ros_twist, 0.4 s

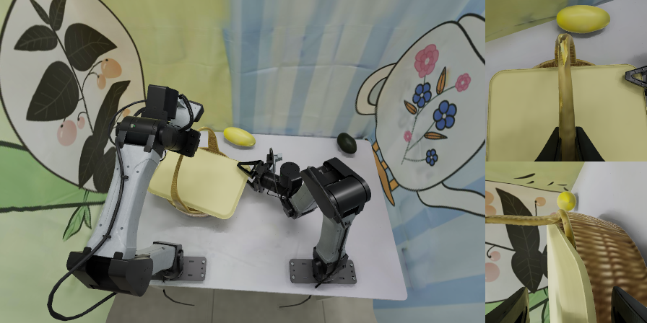R 311 23 90, 48 86 -17, -6 -16 -99, 57. L 288 170 287, 52 -21 -83, -36 -93 1, 10. Camera -127 34 877, 51 -1 -86, 2 -100 2

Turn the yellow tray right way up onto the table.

right_twist: {linear: {x: 0.000, y: 0.001, z: 0.000}, angular: {x: 0.00, y: 0.00, z: -0.01}}
right_gripper: {position: 0.000}
left_twist: {linear: {x: 0.000, y: 0.000, z: 0.000}, angular: {x: 0.00, y: 0.00, z: 0.00}}
left_gripper: {position: 0.000}
